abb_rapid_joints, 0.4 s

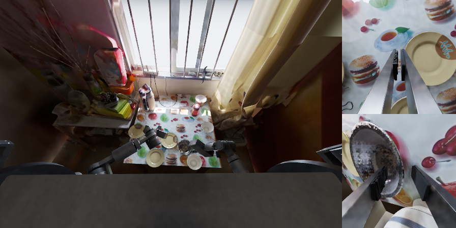R joints 92 -90 -84 -79 18 66 31, 386 -170 32, 21 44 -87, -38 -79 -49, 40. L joints 67 101 -51 -60 12 70 -36, 516 88 82, 39 -17 -91, -40 -91 0, 4. Torso joints 224. Base. Camera 62 2 976, 59 -1 -81, -1 -100 0
T_ROB_R: MoveAbsJ [91.8,-89.9,-83.9,-79.3,17.7,66.0,30.8], vmax, fine, tool0;
T_ROB_R: g_MoveTo 40.3;
T_ROB_L: MoveAbsJ [67.2,100.9,-50.6,-60.3,12.1,70.1,-35.6], vmax, fine, tool0;
T_ROB_L: g_MoveTo 4.3;
Set_torso [224.5];
Set_base [0.0,0.0,0.0];

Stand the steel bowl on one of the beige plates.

T_ROB_R: MoveAbsJ [91.8,-89.9,-83.9,-79.2,17.7,66.0,30.8], vmax, fine, tool0;
T_ROB_R: g_MoveTo 0.0;
T_ROB_L: g_MoveTo 4.7;
Set_base [-0.1,-0.1,0.0];
